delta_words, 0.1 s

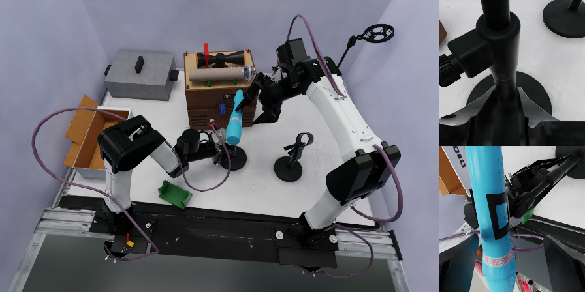R 100 563 474, -56 79 27, 74 62 -27, 67. L 67 778 474, 93 15 34, 34 -1 -94, 17. Camera 849, 2 85 53, 100 -2 0

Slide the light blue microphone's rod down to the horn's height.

R right 3 up 23 near 3 tipaway 2 tipleft 3 open 1 L right 1 up 3 tipaway 1 tipright 1 close 17
